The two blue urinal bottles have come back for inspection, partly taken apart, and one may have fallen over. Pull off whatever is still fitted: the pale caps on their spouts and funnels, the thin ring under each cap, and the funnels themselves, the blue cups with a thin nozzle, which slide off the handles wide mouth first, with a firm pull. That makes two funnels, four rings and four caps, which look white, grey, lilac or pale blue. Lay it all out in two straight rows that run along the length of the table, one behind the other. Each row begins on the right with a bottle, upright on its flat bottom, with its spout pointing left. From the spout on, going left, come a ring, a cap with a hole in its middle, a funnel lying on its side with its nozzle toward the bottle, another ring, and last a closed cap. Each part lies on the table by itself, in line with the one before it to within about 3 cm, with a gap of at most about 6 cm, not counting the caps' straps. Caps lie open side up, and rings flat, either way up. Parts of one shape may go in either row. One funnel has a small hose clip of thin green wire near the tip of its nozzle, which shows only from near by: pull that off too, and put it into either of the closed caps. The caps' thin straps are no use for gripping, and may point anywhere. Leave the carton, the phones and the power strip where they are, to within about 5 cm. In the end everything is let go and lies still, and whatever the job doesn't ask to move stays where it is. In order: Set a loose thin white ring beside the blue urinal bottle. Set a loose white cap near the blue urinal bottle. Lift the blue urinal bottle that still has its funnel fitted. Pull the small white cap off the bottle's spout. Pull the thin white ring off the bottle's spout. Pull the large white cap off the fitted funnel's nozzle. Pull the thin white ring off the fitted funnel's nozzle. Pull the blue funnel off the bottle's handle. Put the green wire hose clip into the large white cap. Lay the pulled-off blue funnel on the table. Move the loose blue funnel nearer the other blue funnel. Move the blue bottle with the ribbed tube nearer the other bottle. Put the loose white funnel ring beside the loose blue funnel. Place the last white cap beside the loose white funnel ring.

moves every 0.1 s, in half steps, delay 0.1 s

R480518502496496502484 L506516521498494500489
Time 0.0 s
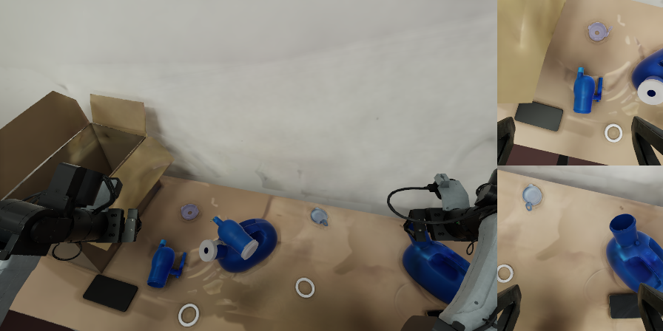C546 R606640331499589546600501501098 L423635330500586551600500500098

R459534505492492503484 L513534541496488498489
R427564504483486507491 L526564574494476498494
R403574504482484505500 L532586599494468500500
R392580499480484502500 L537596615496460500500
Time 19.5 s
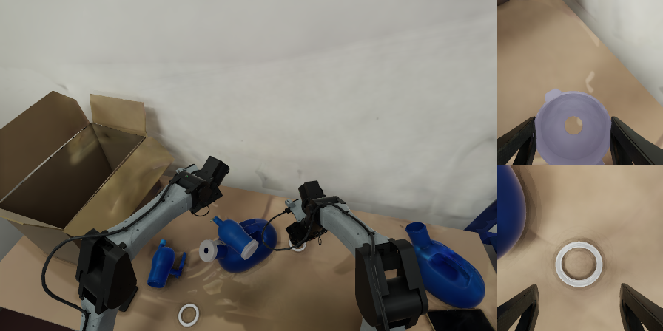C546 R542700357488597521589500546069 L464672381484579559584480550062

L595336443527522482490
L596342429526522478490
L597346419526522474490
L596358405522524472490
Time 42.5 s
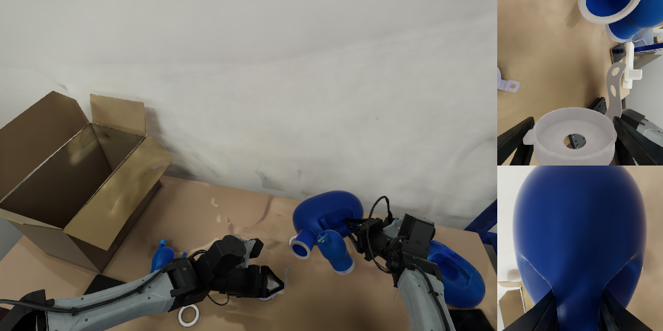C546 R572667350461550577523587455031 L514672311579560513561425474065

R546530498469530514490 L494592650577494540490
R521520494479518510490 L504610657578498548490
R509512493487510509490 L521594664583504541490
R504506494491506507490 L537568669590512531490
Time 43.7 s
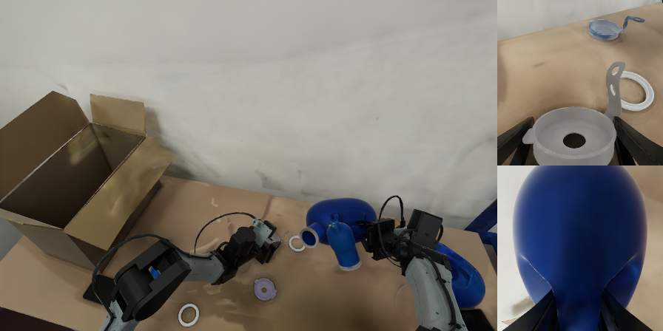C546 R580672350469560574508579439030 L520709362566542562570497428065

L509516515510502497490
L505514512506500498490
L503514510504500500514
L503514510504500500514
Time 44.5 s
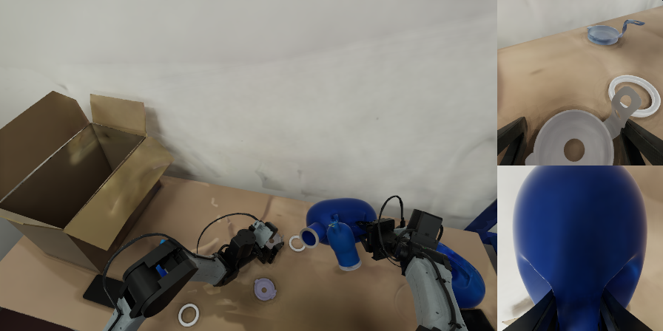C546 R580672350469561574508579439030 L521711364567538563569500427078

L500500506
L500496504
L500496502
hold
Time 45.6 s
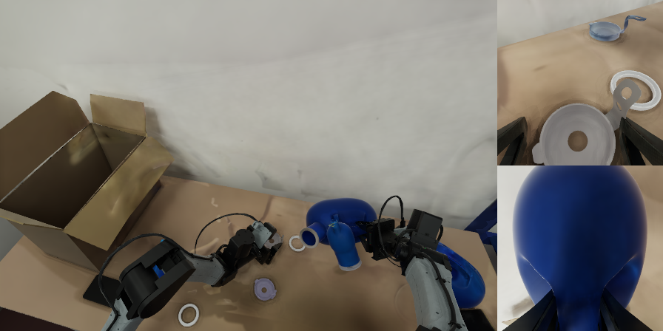C546 R580672350469561574508579439030 L519705363566540564569503427078

L495400441509506541510
L518438405506512553505
L534460378505516559500
L546444377508514547500
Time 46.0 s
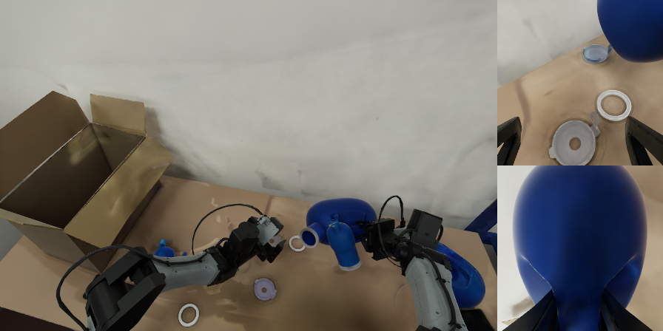C546 R580672350469561574508579439030 L523689353562545564563519425088

L547418385512512531500
L535384412513506511500
L524362430514504499500
L508372452510500495500
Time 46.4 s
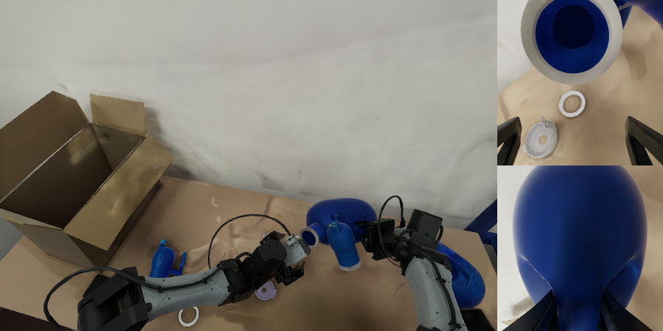C546 R580672350470561574508579439030 L532679337563548561554529421088

L501388464509498493500
L494430477
L489464483
L489482485
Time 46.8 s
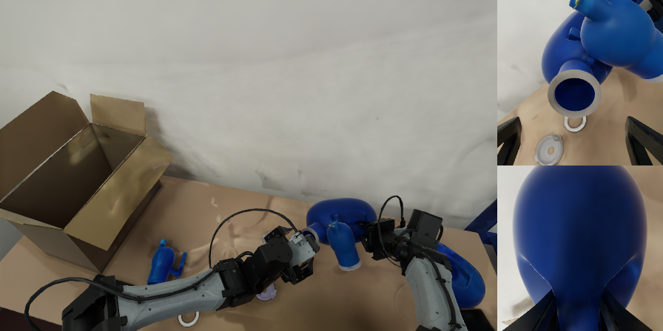C546 R580672350470560574508579439030 L534665333564542564556531423088

L489482487
L493478487
L497478492
L498490496
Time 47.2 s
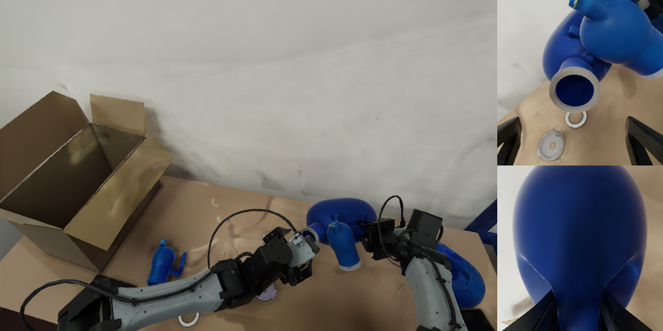C546 R580672350470560574508579439030 L533662332564543564556532423088

hold
L500508500
L500506500
L500506500
L500506500
L500506500
L500506500
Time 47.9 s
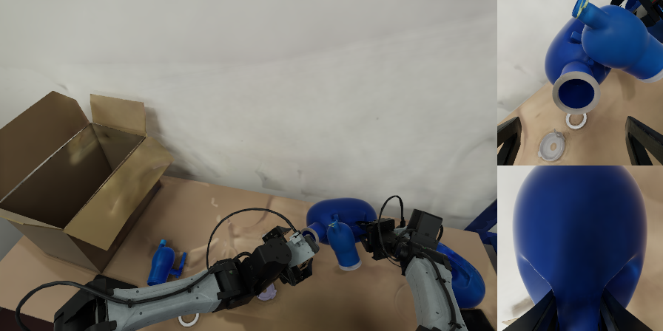C546 R580672350470560574508579439030 L533662332564542564556531423088

L500506500
L500506500
L500506500
L500506500
L500506500
L500506500
L500506500
L500506500
L500506500
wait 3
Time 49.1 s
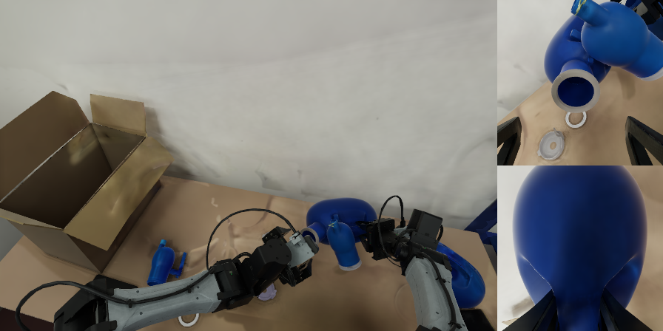C546 R580672350470560574508579439030 L533663331564543564556531423088

hold
L515508513494500496500
L528514524487498491500
L540520533485496489500
L545520542485496489500
L539514539489496491500
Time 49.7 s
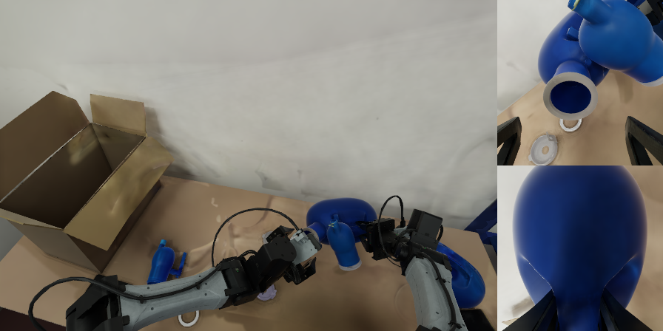C546 R580672350470560574508579439030 L537666335564544563558525423088

L534510533492498493500
L526506524
L521506520
L515502515498500500479
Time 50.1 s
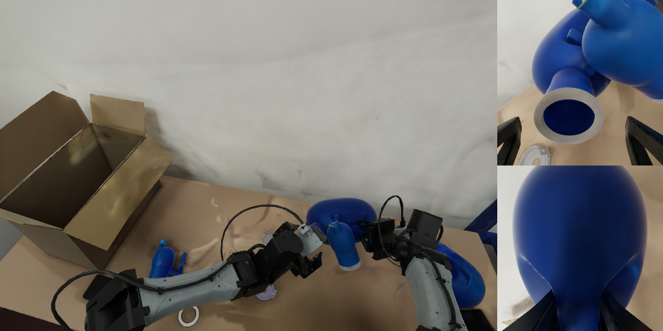C546 R580672350470560574508579439030 L541668338565544562559522423088

L509500513498500500479
L505498510498500500488
L505498510
L503498510
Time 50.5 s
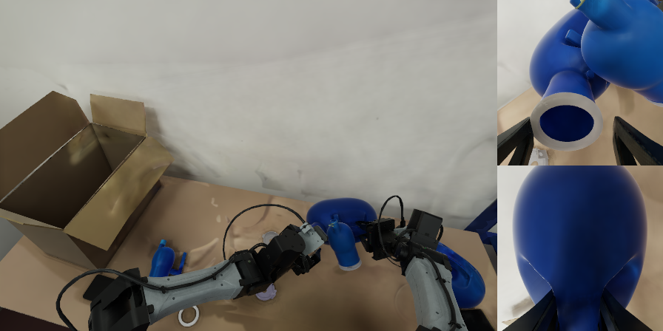C546 R580672350470560574508579439030 L542669339565544562559521422067

L503498510
L503498508
L502502504
L502504500500500502460
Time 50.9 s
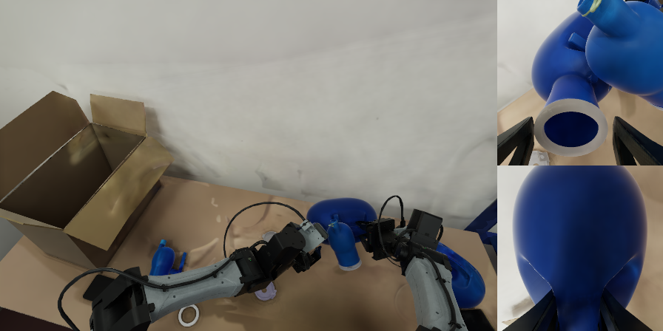C546 R580672350470560574508579439030 L543668340565544562560521423067

L500504498500500502460
L500502498500502500460
L500502498500502500460
L500502498500502500460
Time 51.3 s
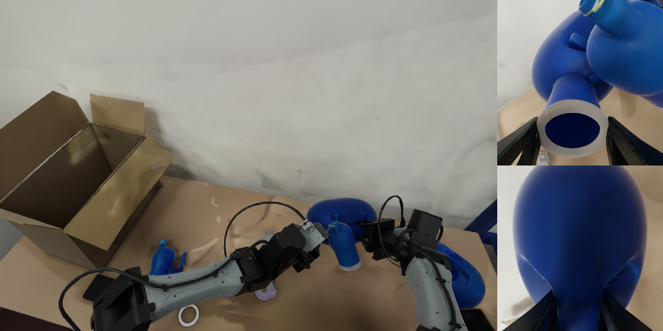C546 R580672350470560574508579439030 L543668340565545562560521423056

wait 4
L489494487
L478486476
L467480465
L455472460
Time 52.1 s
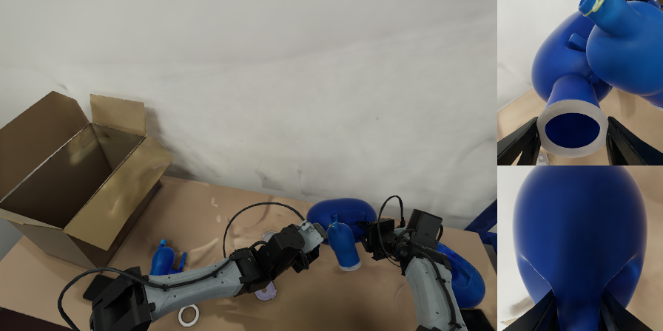C546 R580672350469561573508578438030 L542668340566544561559520422056

R508498501 L462474469
R508498501 L476480478
R504500500 L487480489
L489478491
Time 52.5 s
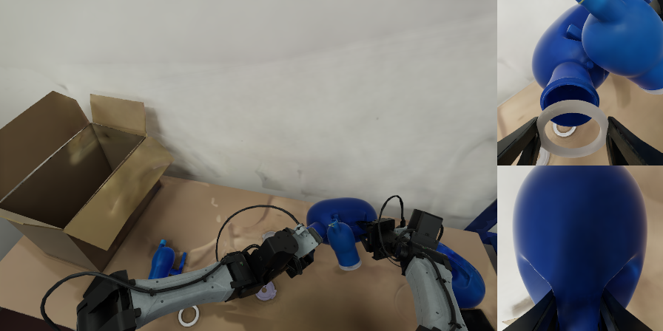C546 R580671350470560574508579439030 L538668336566546560558520421056

L489476491
L489474493
L490474495
L494476498
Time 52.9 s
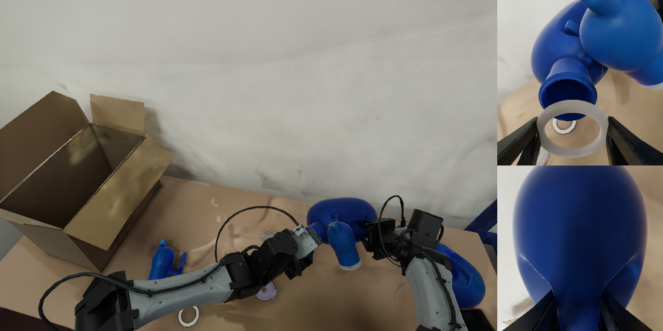C546 R580671350470560574508579439030 L537667335565546560558521421056

L496486502
hold
L500504502
L500506502
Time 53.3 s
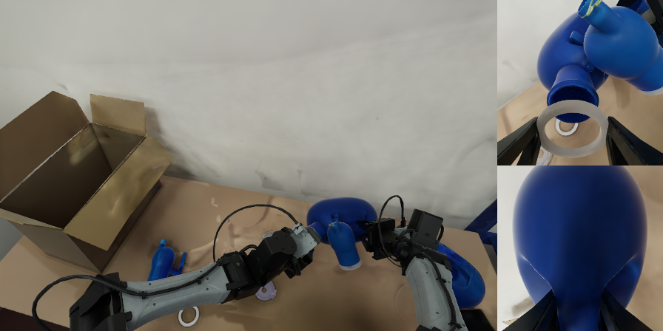C546 R580671350470560574508579439030 L537664335565544561559521422056

L500504500
L500504500
L500504500
L500506500
L500504500
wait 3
L498496480497508512490
L495488458494518524490
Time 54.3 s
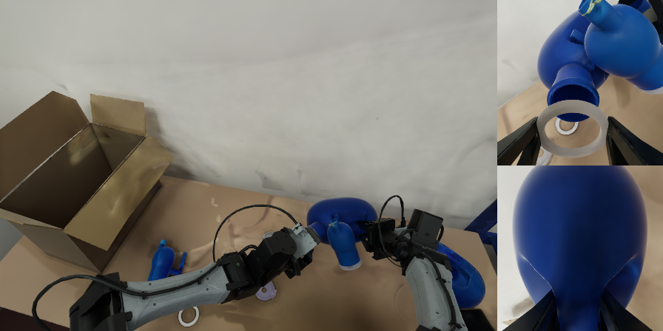C546 R580672350470560574508579439030 L536665335565546561559521422056

L476470426487524543490
L460438401482526555490
L435428407479510561490
L410446421479490565490
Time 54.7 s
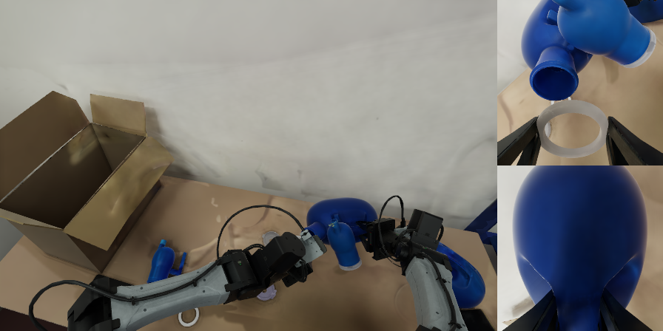C546 R580672350470560574508579439030 L535661326560561553548526416056

L405506452479474565490
L411558481481464565490
L444630502475464562490
L471672510469470558490
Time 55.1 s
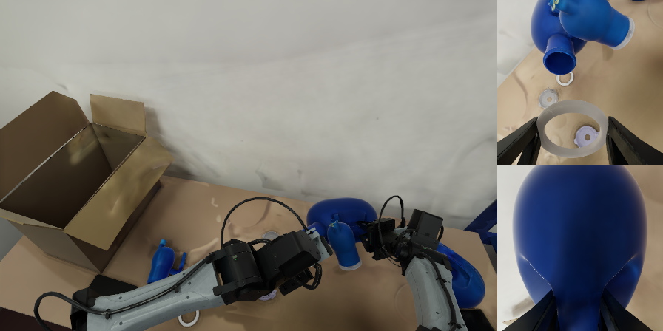C546 R580672350470560574507579439030 L527652318542575552549529418056

L495688508462482543490
L512682501456494529490
L521670494449506514490
L531662488444514504490
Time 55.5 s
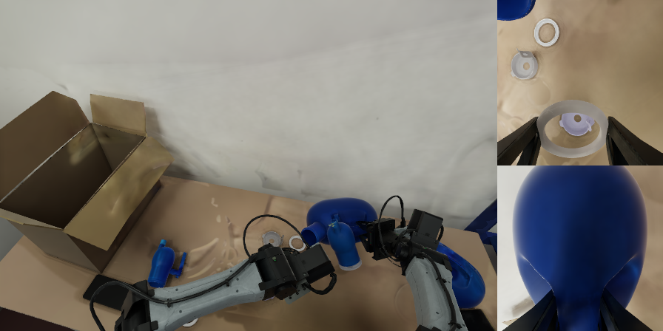C546 R580672350470560574507579439030 L527680318519590539549526417056

L533640483450518496490
L530626476458518495490
L522610478472516496490
L515602483480512496490
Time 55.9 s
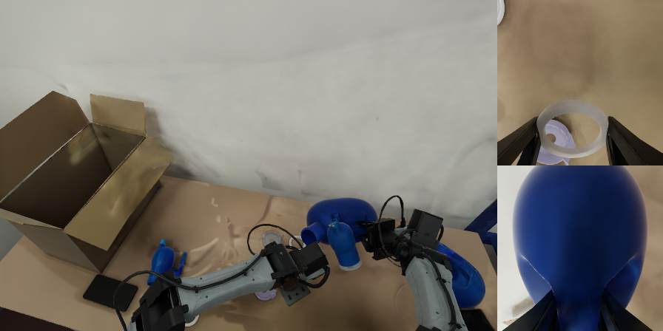C546 R580672350470560574507579439030 L530699317521596518546507411056

L509584491488508499490
L506572496492506499490
L504550500494504502490
L500538502496504502490
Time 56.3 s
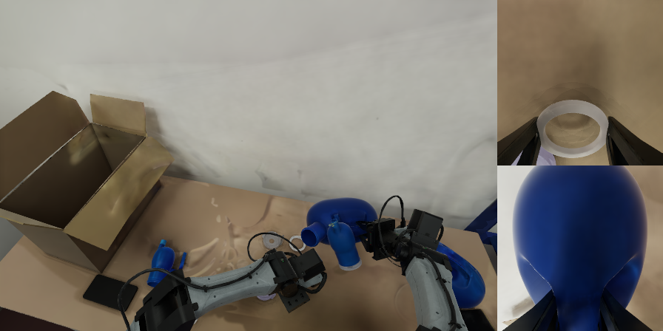C546 R580672350470560574507579439030 L531708316523596513543502410056

L496532502496502504514
L494532500496502506514
L490532499494502506513
L490532499493502508500
